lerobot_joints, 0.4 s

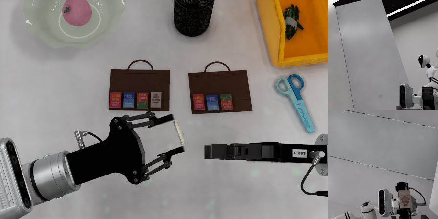R joints 21 97 -126 -33 -24 -99 121, 251 -75 249, 3 100 9, 25 8 -96, 42. L joints -26 -101 -15 -47 156 81 -4, 272 -13 260, 23 -94 25, -92 -30 -26, 31. Camera 99 0 785, 37 -1 -93, -3 -100 0
{"right_j1.pos": 20.9, "right_j2.pos": 97.2, "right_j3.pos": -125.6, "right_j4.pos": -32.7, "right_j5.pos": -23.7, "right_j6.pos": -98.9, "right_j7.pos": 120.9, "right_grip.pos": 67, "left_j1.pos": -26.3, "left_j2.pos": -101.1, "left_j3.pos": -15.3, "left_j4.pos": -46.7, "left_j5.pos": 155.9, "left_j6.pos": 81.1, "left_j7.pos": -4.1, "left_grip.pos": 49}

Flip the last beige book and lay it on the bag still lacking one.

{"right_j1.pos": 21.5, "right_j2.pos": 96.8, "right_j3.pos": -125.5, "right_j4.pos": -35.0, "right_j5.pos": -23.6, "right_j6.pos": -96.5, "right_j7.pos": 122.5, "right_grip.pos": 68, "left_j1.pos": -26.3, "left_j2.pos": -101.6, "left_j3.pos": -15.4, "left_j4.pos": -46.1, "left_j5.pos": 155.9, "left_j6.pos": 81.7, "left_j7.pos": -4.3, "left_grip.pos": 38}
